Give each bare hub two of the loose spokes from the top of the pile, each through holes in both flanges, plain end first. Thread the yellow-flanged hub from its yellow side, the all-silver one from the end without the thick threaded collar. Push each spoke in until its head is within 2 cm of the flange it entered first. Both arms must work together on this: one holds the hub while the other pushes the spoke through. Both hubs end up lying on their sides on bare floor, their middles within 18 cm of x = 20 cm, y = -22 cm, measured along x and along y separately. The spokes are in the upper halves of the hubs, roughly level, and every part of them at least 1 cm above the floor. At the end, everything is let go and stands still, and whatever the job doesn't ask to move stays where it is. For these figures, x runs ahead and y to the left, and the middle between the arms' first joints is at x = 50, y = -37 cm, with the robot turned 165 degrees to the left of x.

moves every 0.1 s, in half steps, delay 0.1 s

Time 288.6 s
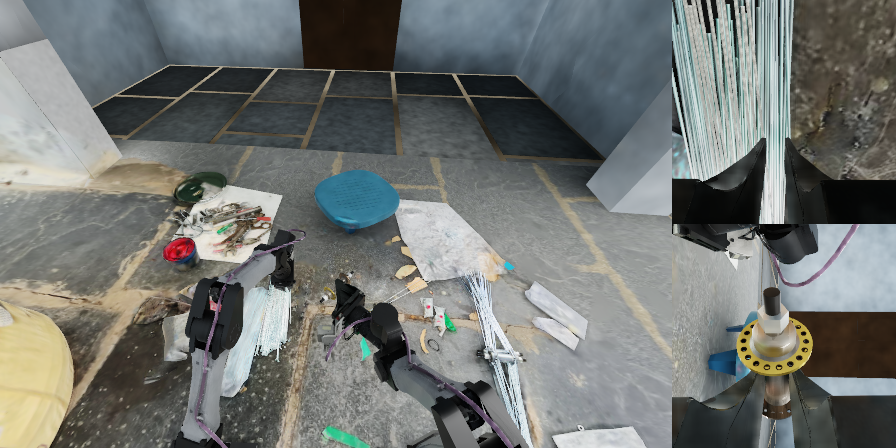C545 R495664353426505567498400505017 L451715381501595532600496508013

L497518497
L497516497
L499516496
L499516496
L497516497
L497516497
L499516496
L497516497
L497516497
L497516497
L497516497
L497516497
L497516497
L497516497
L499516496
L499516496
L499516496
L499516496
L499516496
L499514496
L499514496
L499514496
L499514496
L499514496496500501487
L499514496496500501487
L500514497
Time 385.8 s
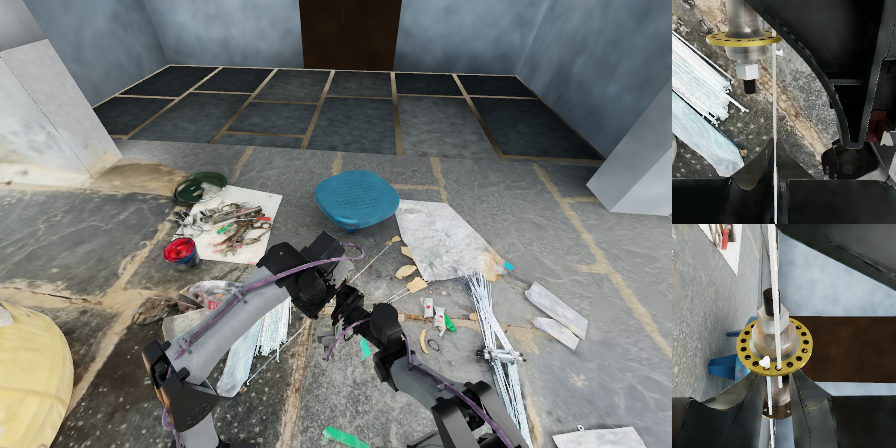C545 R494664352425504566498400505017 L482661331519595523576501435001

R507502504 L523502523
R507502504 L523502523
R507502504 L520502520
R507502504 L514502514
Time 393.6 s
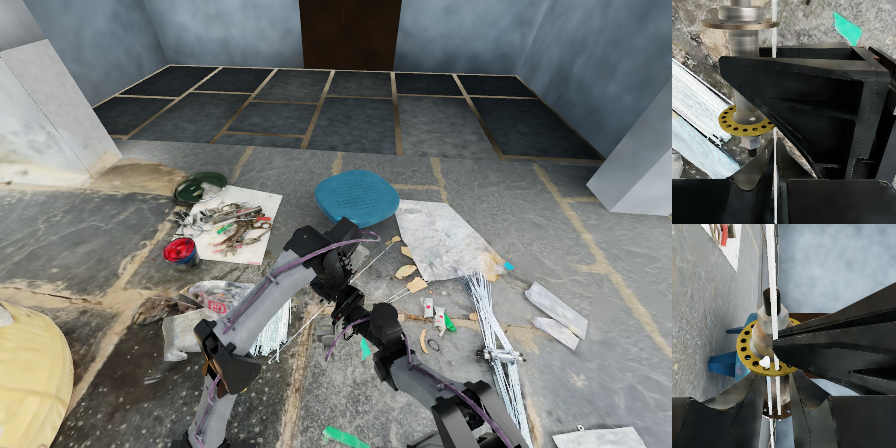C545 R494664353426505567498400505017 L492662341518596523576501435001

hold
L501500499499500501514
L501500499499500501509
L501502501500500500506
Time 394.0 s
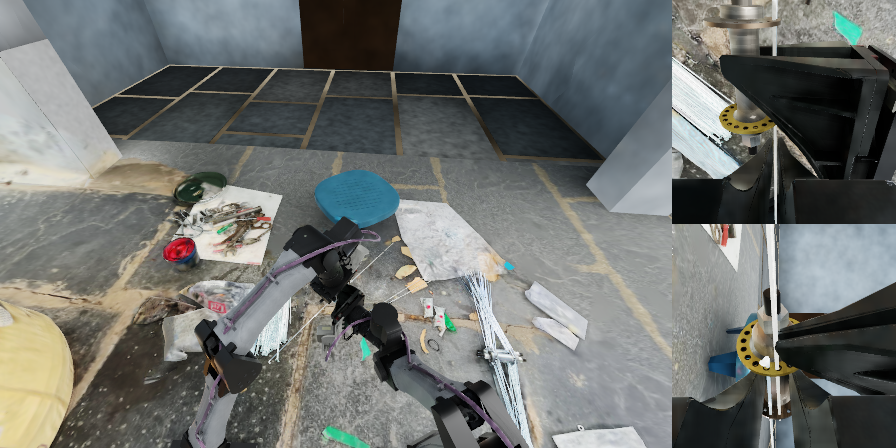C545 R494664353426505567498400505017 L492661341518596523576501435008

hold
hold
hold
hold
L485496482501502499500
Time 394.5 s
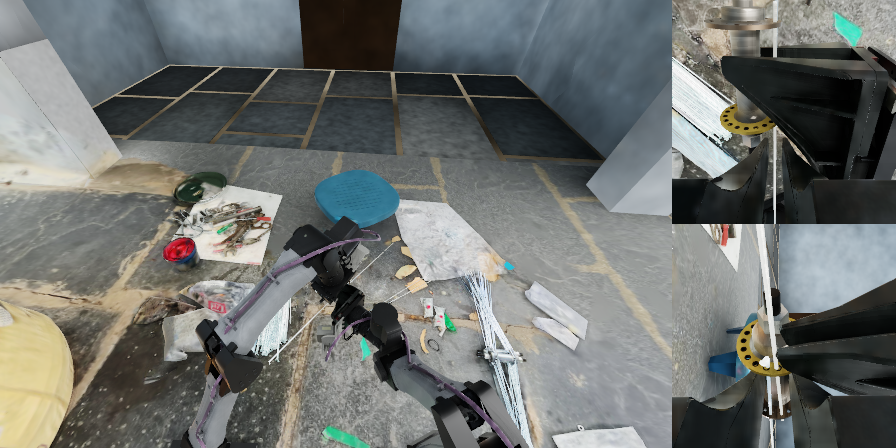C545 R494664353426505567498400505017 L492661341518596523576501435010

L468486462504504496500
L449482438503504494500
L438470426503502492500
L444470432503502492500
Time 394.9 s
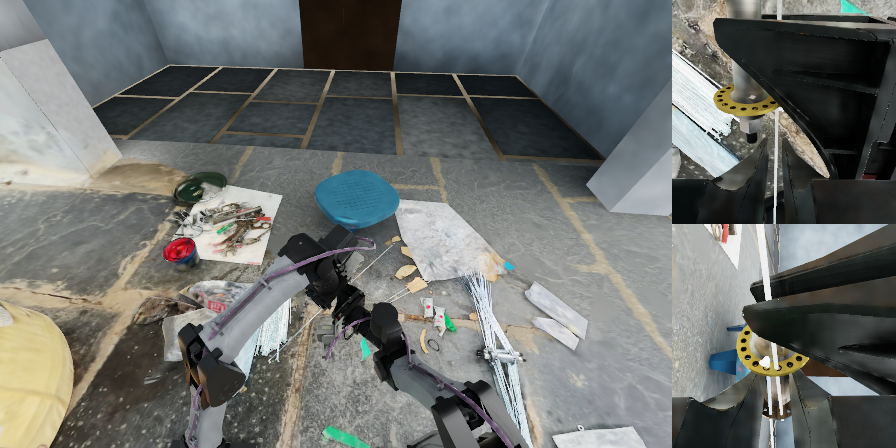C545 R495664353426505567498400505017 L487663337517596523577502436010

L446482432500502494500
L448496431
L452500435
L452494435499502493500
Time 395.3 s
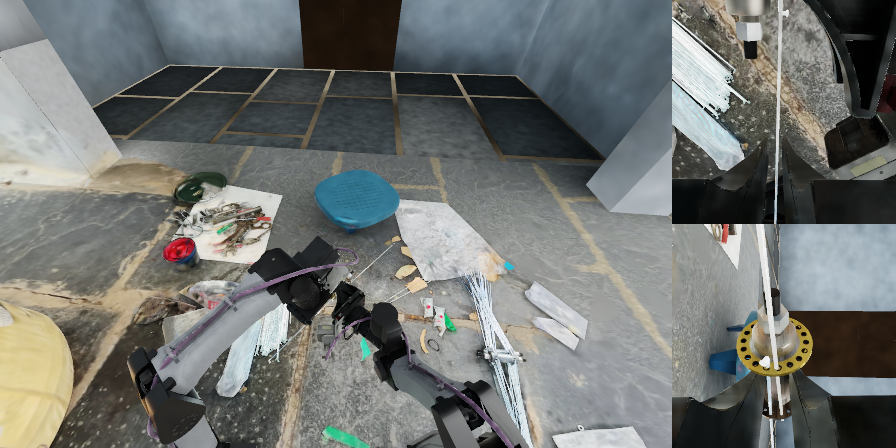C545 R495664353426505567498400505017 L478662327518596524577502436010

L449494432500502492500
L452496435499502493500
L452496435499502493500
L451500431497502494500
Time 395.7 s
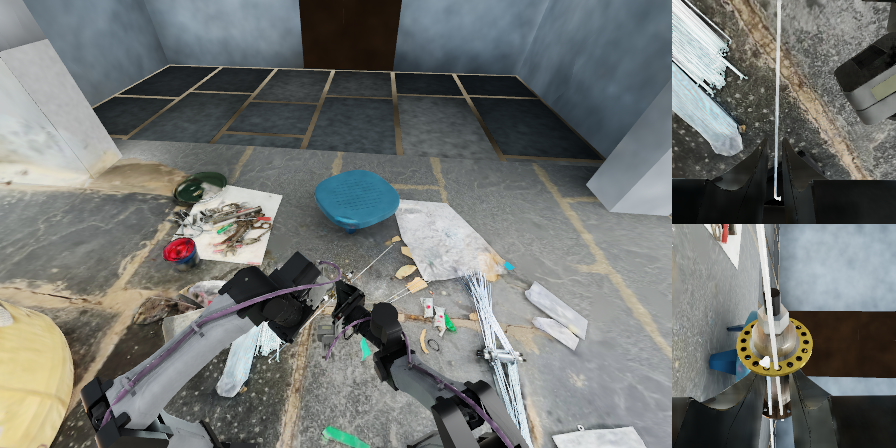C545 R495664353426505567498400505017 L469662317519595524576501436010

L455502435497502494500
L452502432497502494500
L447504426494502494500
L451506431494502494500
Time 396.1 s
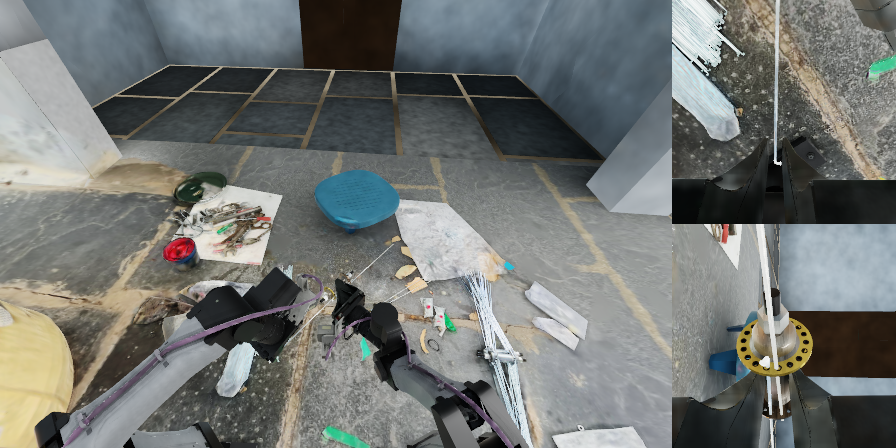C545 R495664353426505567498400505017 L461662308520595525576500435010

L456518436496502496490
L459532442496502496490
L468532453494502497500
L480534466
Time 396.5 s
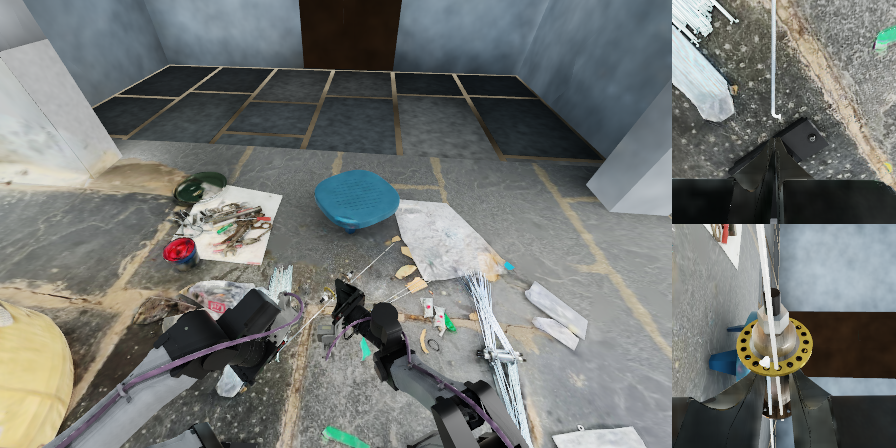C545 R495664353426505567498400505017 L454664299521595524576499435000

L490538476
L492538477
L501526490
L508514500
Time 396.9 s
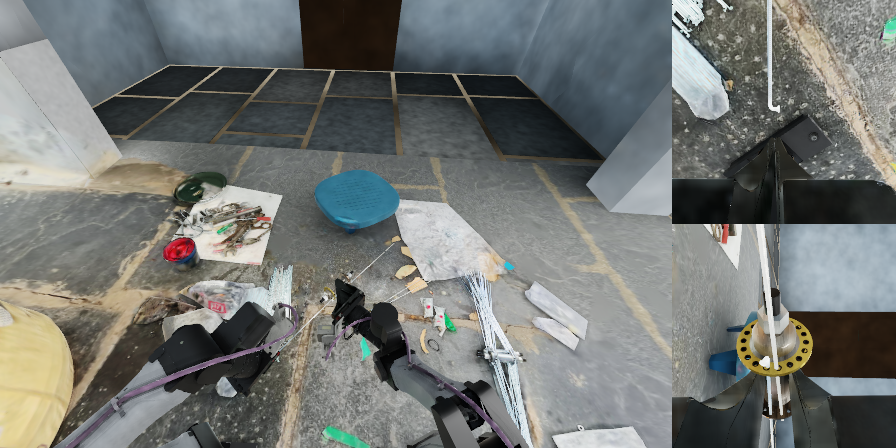C545 R495664353426505567498400505017 L452670296522595524576499435000

L513512504
L510512499
L510510499
L510508501
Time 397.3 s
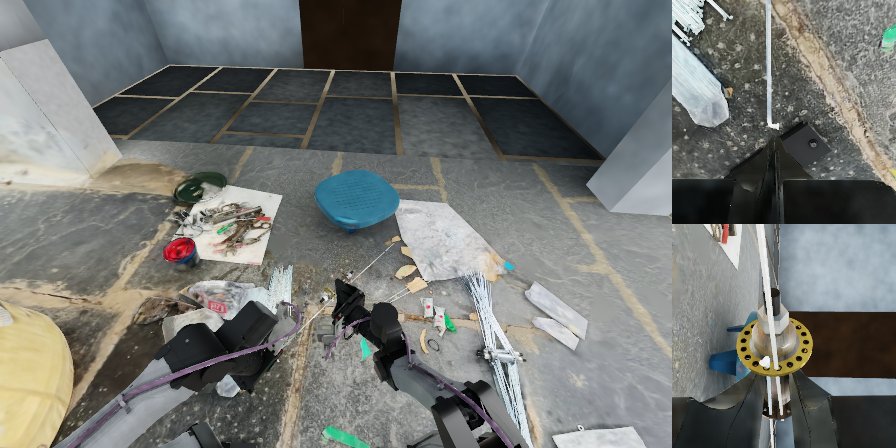C545 R495664353426505567498400505017 L453670298522594524576499435000

L513506504
L514504506
L513500501
L510498499
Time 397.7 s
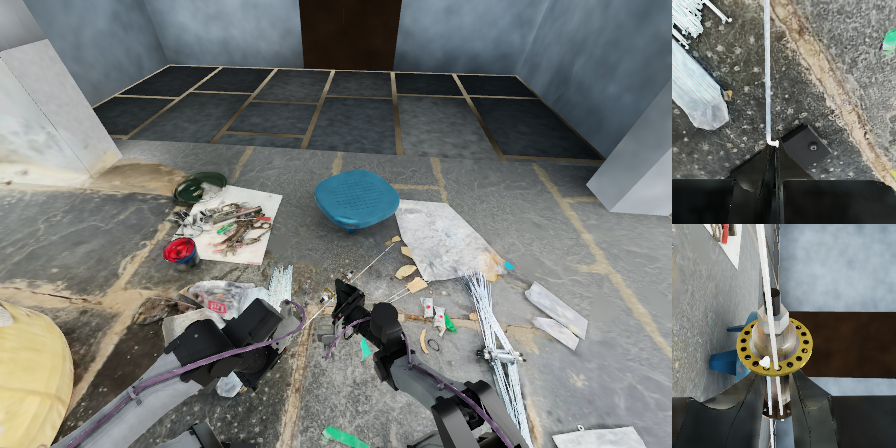C545 R495664353426505567498400505017 L454672299521595523576499435000

L507496499
L507494499
L508494497
L508494497
L506494497
L506494497
L506494497
L507494496
L507494496
L506494497
L506494497
L508494497
L507494496
L506494497
L506494497
L507494499
L507494496
L507494496
L506494497
L506494497
L506494497
L507494496
L507494496
L506494497
L508494503503502497514
L508494509504502499506
L514492517506502494500
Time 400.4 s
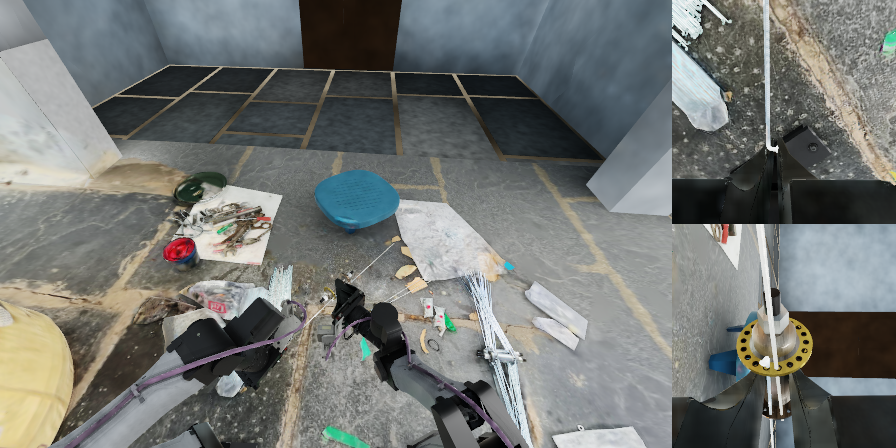C545 R495664353426505567498400505017 L455672300521595523576499435006

L521488524507502493500
L531486531510502490500
L537482537511502489500
L544480544514502489500
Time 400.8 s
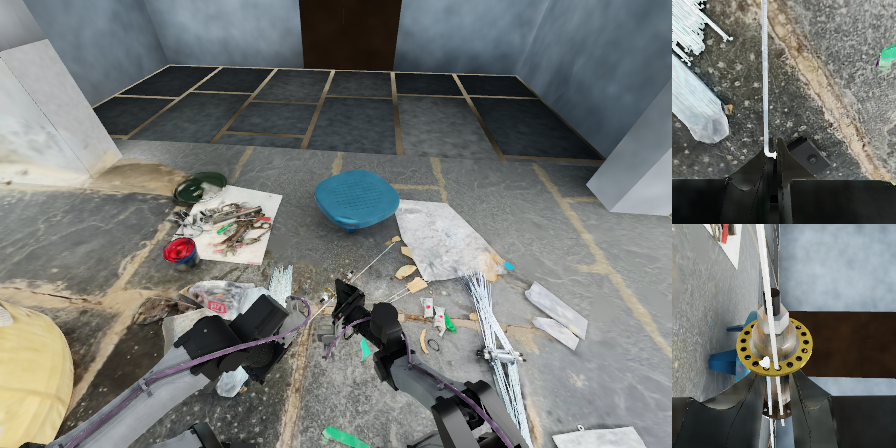C545 R495664353426505567498400505017 L458672303524594525576498435003

L545478548516502487500
L531480534511502492500
L527480530510502493500
L528480531511500492500
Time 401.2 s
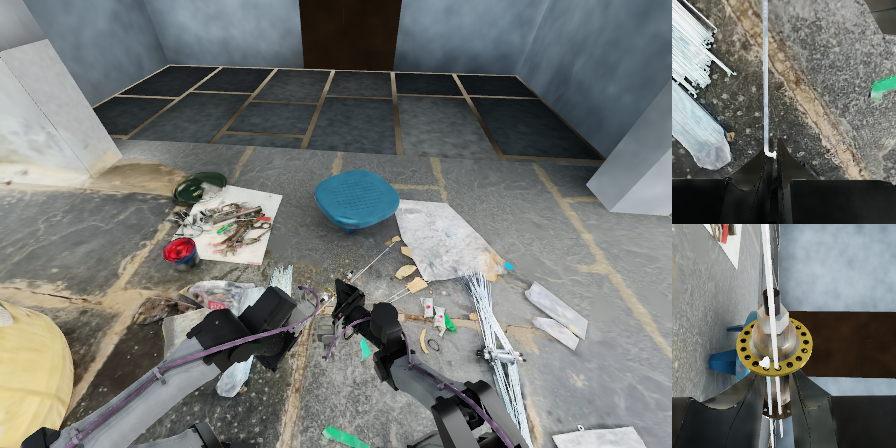C545 R495664353426505567498400505017 L464672310528591530576498435003

L531480534513500490500
L520484523510502493500
L517482520507502493500
L517482520507502493500
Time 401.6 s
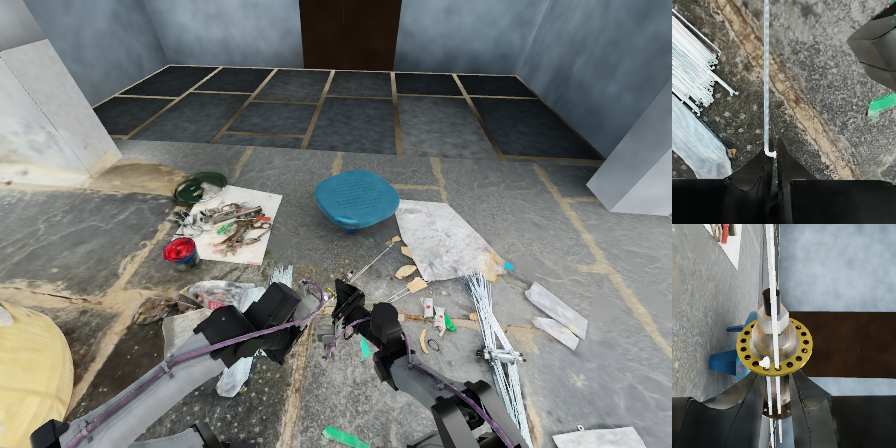C545 R495664353426505567498400505017 L467671314531589534576498435003

L521482521507502493500
L521484518507502493500
L520482517507502493500
L517482517507502493500
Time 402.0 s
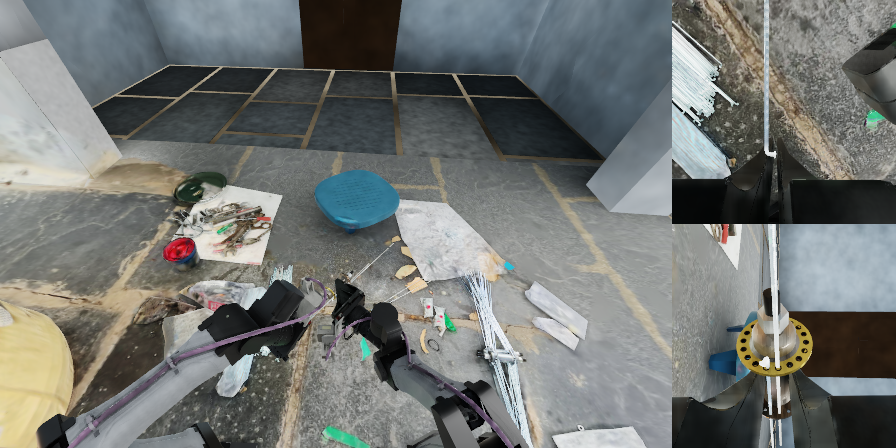C545 R495664353426505567498400505017 L470671316532588536576498435003

L517482517509502494500
L514482514507502496500
L510482510504502496500
L507482507
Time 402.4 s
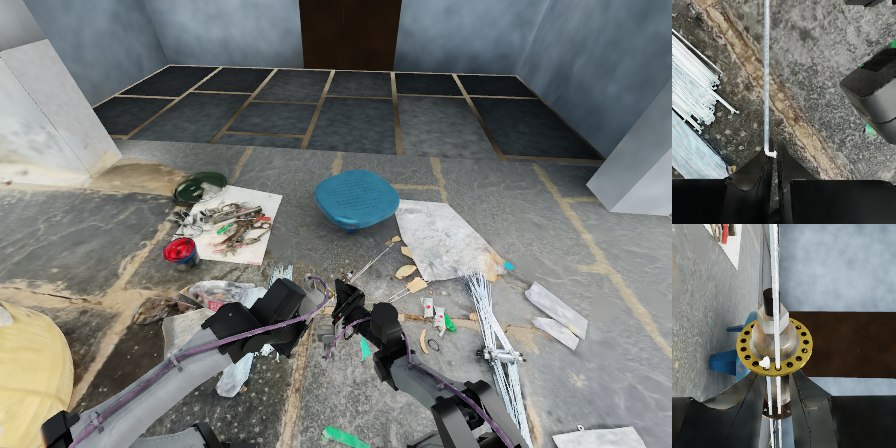C545 R495664353426505567498400505017 L471671318533587537576498435003

L507482507
L506484506
L506484506504502496500
L507484504504502496500
L507484504504502496500
L507484504
L507484504
L506484506
L506484506
L506484506
L507484504
L507484504
L506484506
L506484506
L506484506504502496500
L507484504
L507484504504502496500
L507484504
L506484506
L506484506
L506484506
L506486506
L511484514504502499500
L517484523506502500500
L534484540506502500500
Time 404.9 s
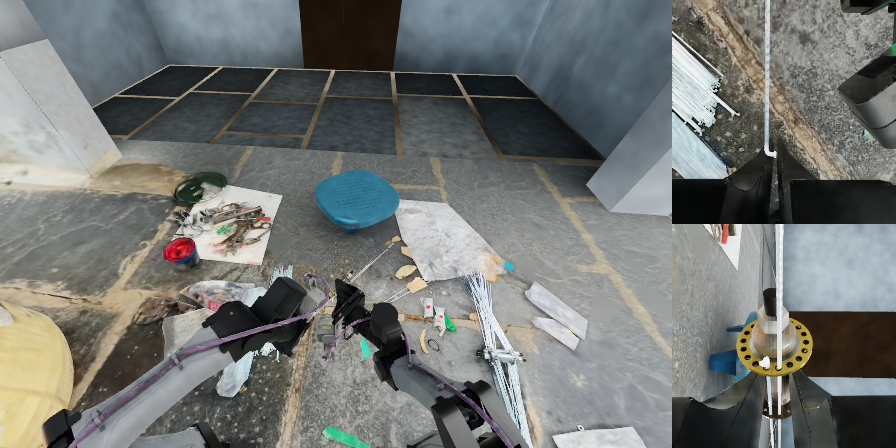C545 R495664353426505567498400505017 L472670319534586537576498435003

L544482552506502500500
L549482558506502500500
L544482552507502499500
L537482543506502497500
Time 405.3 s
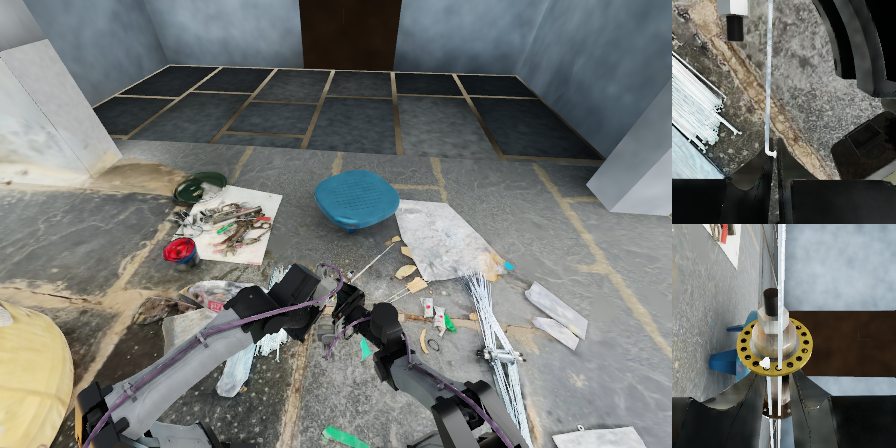C545 R495664353426505567499400505017 L479670326533587537576499435003

L523482528506502497500
L520482526506502497500
L520482523506502497500
L523482526506502497500
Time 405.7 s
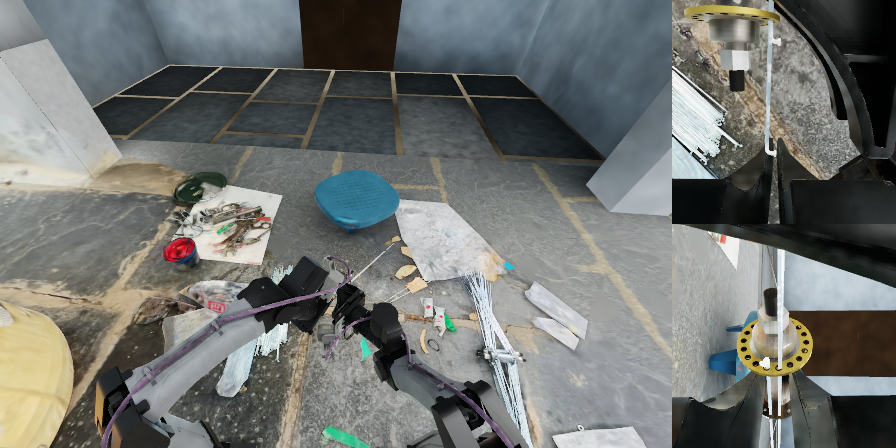C545 R495664353426504567499400505017 L482670330533587537576499435003

L520480523506502497500
L517480523506502497500
L515480521506502497500
L518480521506502497500
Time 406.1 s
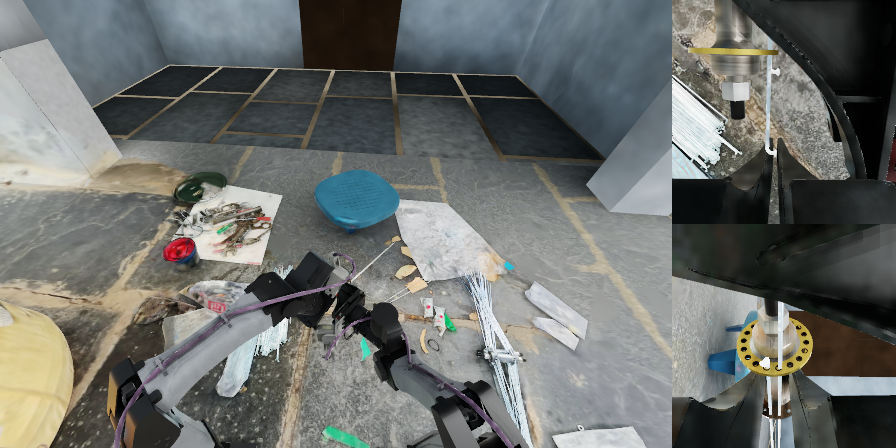C545 R495664353426504567499400505017 L485670333533587537576499435003

L515480518506502497500
L511480514506502497500
L507480510507502499500
L506480509506502497500
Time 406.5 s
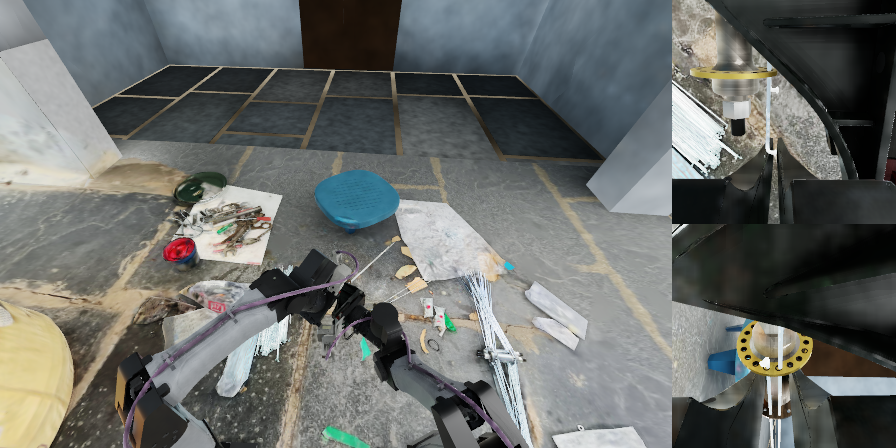C545 R495664353426504567498400505017 L486670334533587537576499435003

L504480510506502497500
L504480510506502497500
L506480509507502499500
L506482509507502499500
L504482510506502497500
L504482510506502497500
L504482510506502497500
L506482509507502499500
L506482509506502497500
L504482507506502497500
L504482507
L504482507
L504482507
L504482507
L504482507
L504482507
L504484507
L504484507
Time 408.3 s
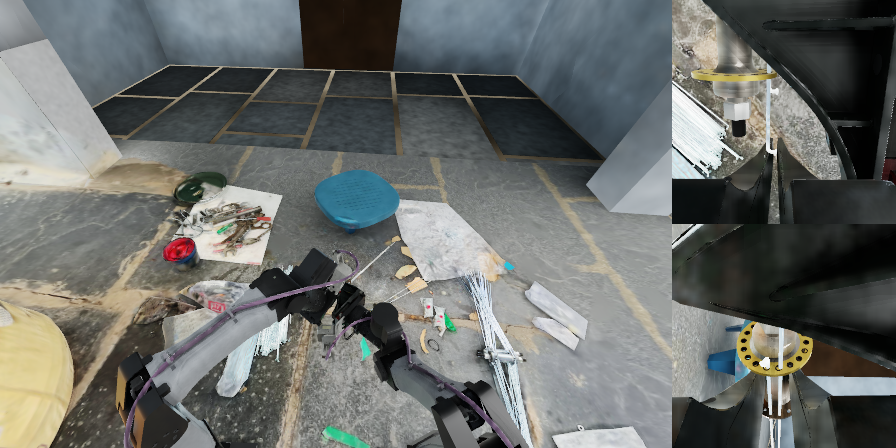C545 R495664353426504567498400505017 L486669335533587537576499435003

L503486506
L503488506
L504488504
L504488504
L503488506
L503488506
L503490506
L501490504
L501490504
L500492503
L497494500
L494496497
L493498493
L493498493
L493498493
L492498494
L492500494
L492498494
L490500493
L492500491
L492500491
L492500491
L490500493
L490500493
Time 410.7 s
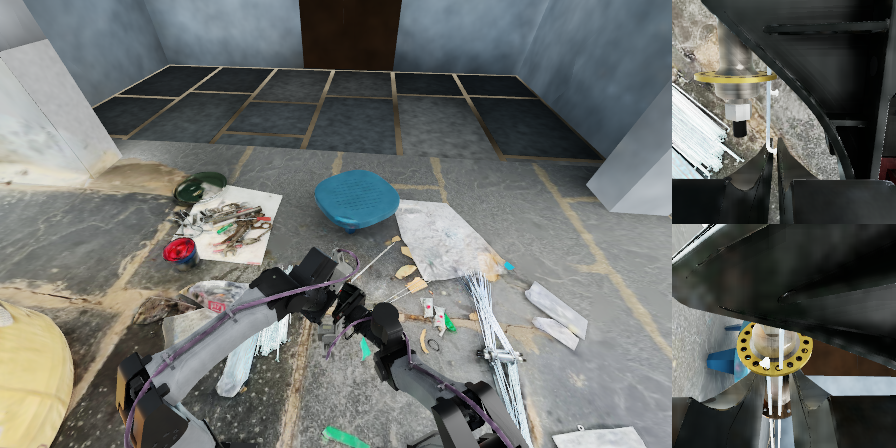C545 R495663353426504568499400505017 L487669335534586538575499434003

L490500493
L490500490
L492500491
L489500491
L489500491
L489500491
L492500491
L492498491
L492498491
